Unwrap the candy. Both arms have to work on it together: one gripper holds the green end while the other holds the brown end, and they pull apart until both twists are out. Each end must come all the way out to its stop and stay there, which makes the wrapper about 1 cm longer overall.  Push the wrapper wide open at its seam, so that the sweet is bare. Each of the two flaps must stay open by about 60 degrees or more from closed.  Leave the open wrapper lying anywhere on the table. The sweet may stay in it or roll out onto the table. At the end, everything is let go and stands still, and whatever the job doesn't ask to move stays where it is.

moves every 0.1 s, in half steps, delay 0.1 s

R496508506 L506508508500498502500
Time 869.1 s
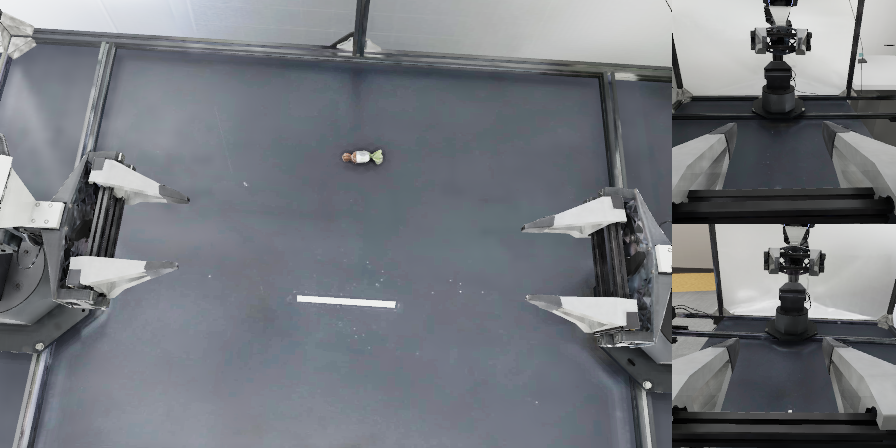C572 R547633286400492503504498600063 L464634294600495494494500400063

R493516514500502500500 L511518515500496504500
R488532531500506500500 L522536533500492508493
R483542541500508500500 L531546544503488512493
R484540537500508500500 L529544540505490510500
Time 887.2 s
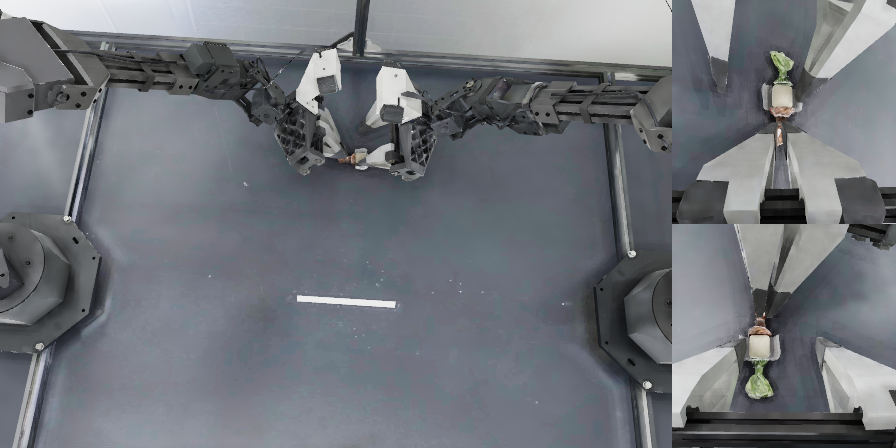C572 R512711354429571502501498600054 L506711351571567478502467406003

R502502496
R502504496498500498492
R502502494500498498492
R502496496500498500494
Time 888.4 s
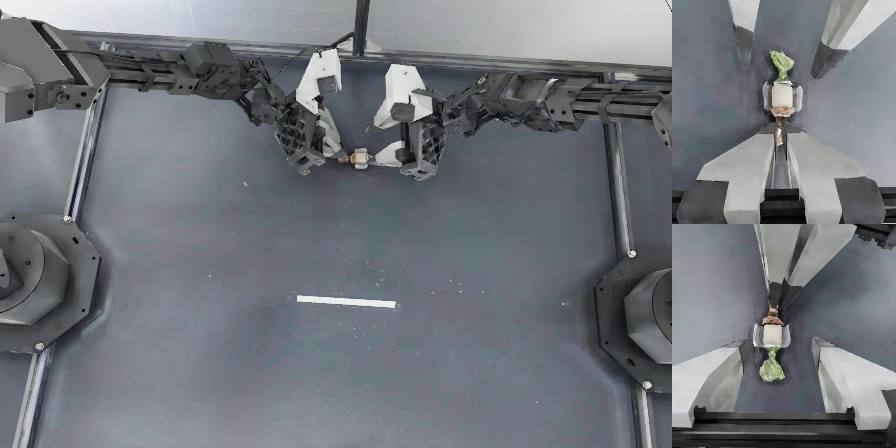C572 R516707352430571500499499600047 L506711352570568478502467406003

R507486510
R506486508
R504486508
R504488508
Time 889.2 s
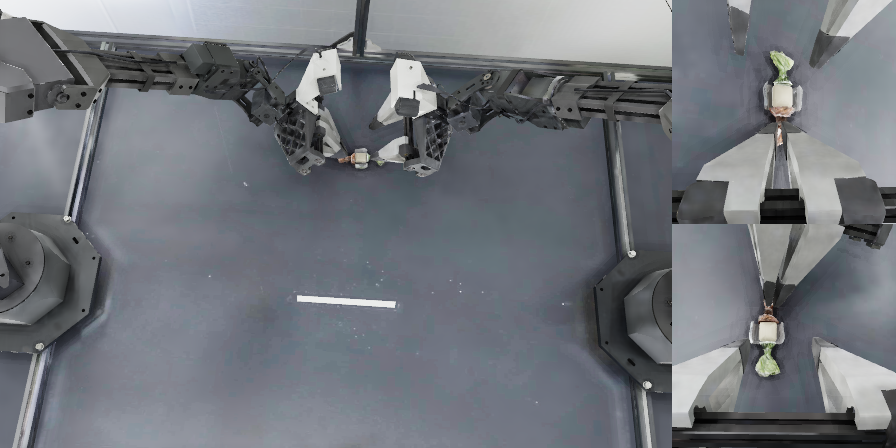C572 R517705353430571501500498600047 L506711352570568478502467406003

hold
R502498500
R506498500 L502500498
R512492499 L500500500502500500514
R514486501 L500500498500500500510
R520480499 L498494498500500500510
R522476501 L496486498
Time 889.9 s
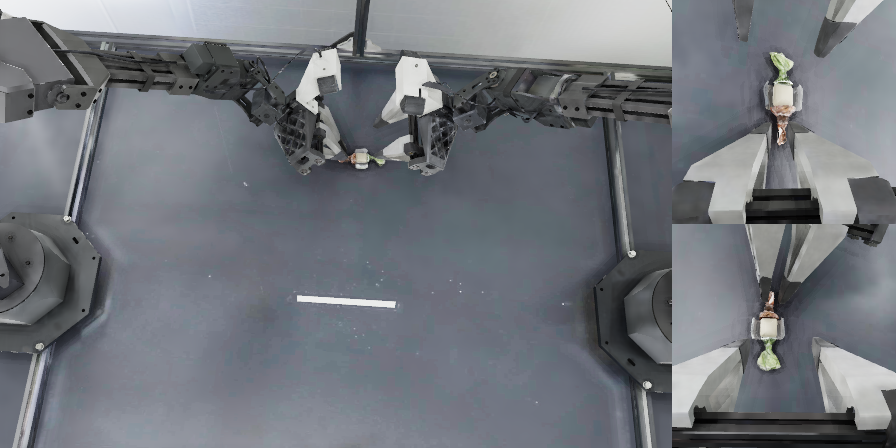C572 R519703353429571501500498600047 L506711352571567478502467406013

R522476501 L488466497500500500512
R518480499 L482450499502500500511
R514486499 L480446501502500498506
R510490499 L482458503
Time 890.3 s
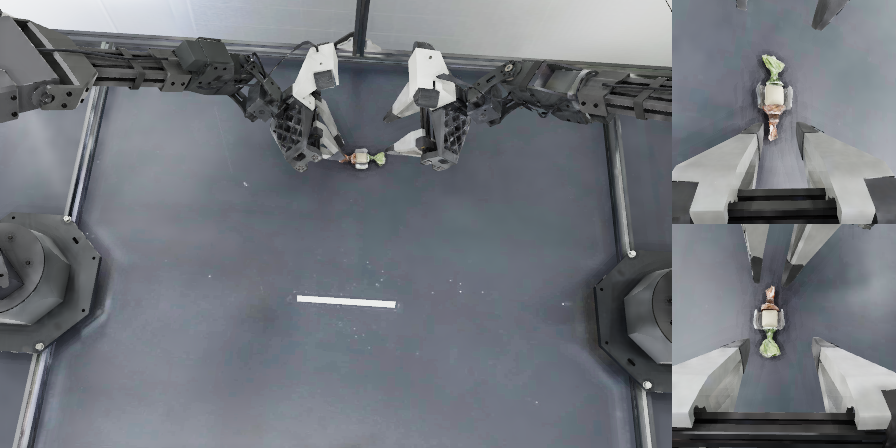C572 R522699353429571501500498600047 L504706351570568478502467406025

R508492502 L484468503500500500509
R506492500 L488472501500500500509
R504492502 L492472498500500500505
R502494500 L492476500
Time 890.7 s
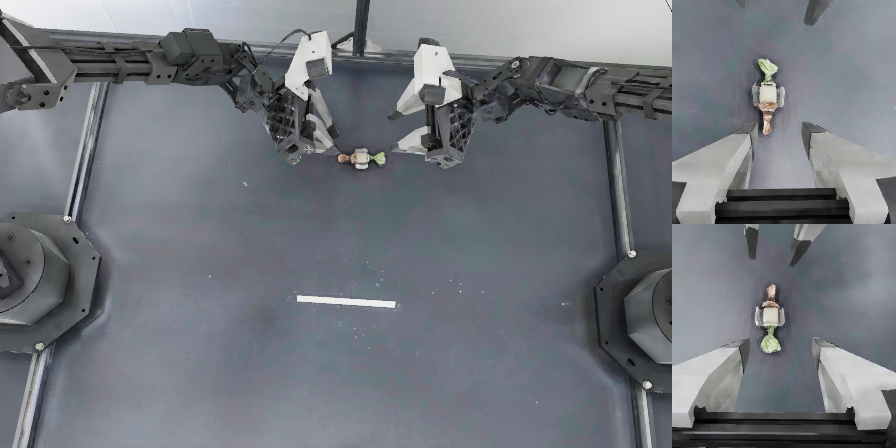C572 R523697353429571501500498600047 L502701351571567478502467406033

R504496500 L492478502
R502494500 L492480502
R504496502 L492478502
R502498500 L494484500
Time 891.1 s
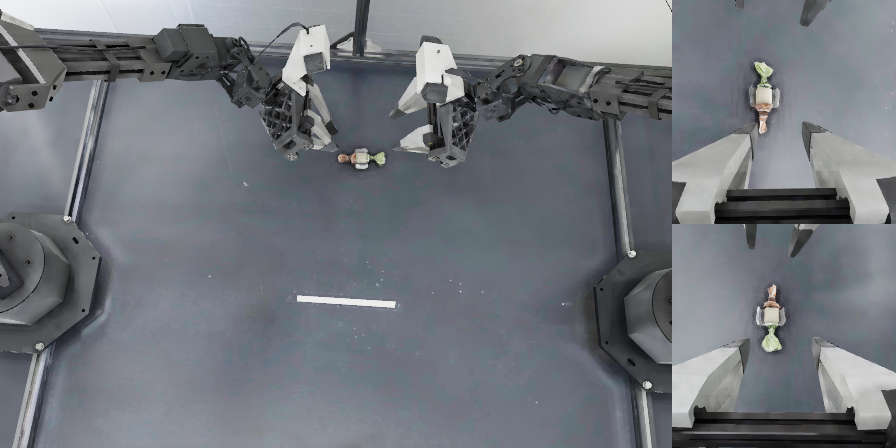C572 R524696353429571501500498600047 L502698351571567478502467406033

L494490502
L494494502
L496494502
R502504502 L496494502
L496496502
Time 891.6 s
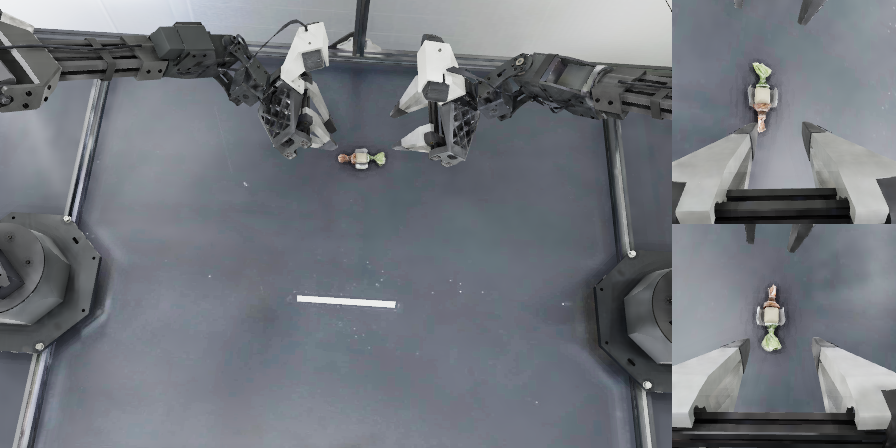C572 R524695353429571501500498600047 L501697351571567478502467406033

L498496502
hold
hold
hold
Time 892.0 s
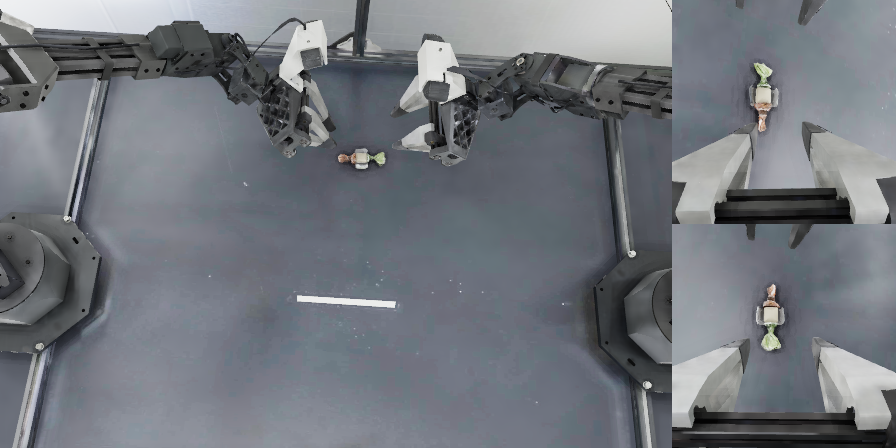C572 R524695353429571501500498600047 L501696352571567478502467406033

hold
hold
hold
hold
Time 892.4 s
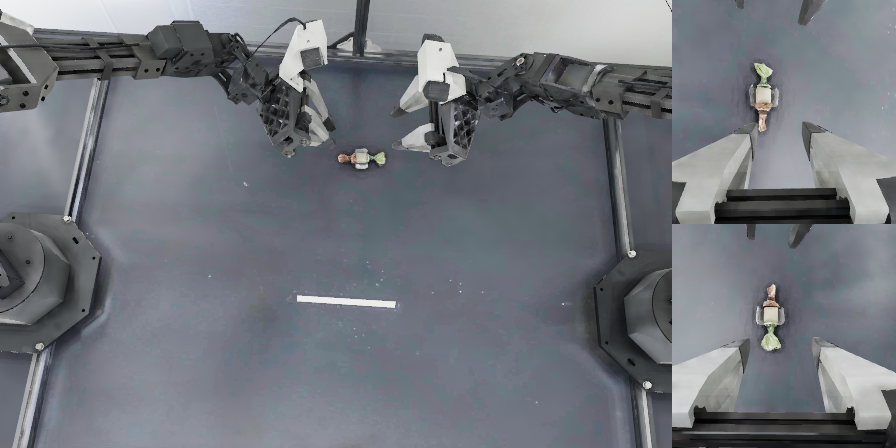C572 R524695353429571501500498600047 L501696352571567478502467406033

hold
hold
hold
hold
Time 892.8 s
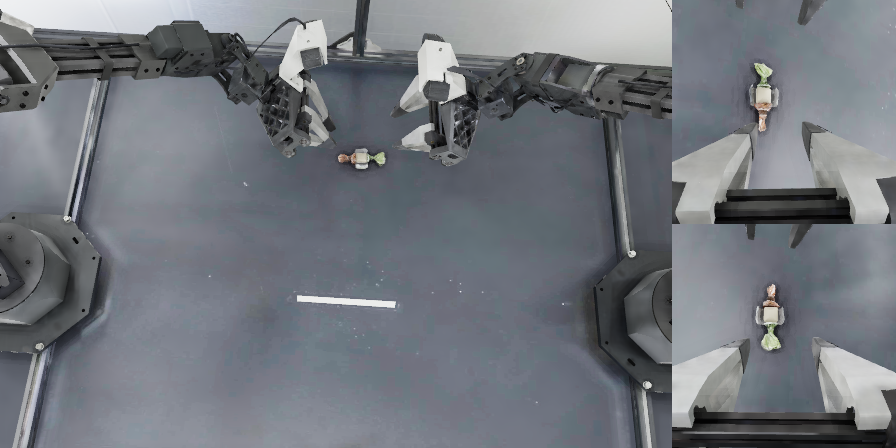C572 R524695353429571501500498600047 L501696352571567478502467406033

hold
hold
hold
hold
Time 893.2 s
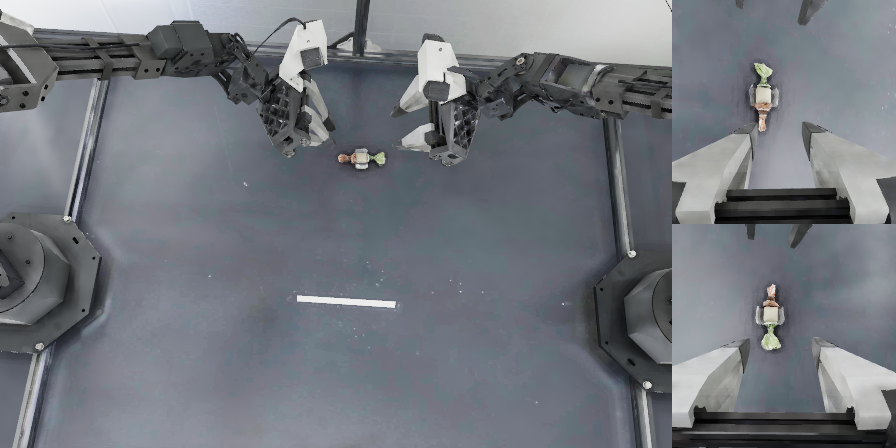C572 R524695353429571501500498600047 L501696352571567478502467406033

done
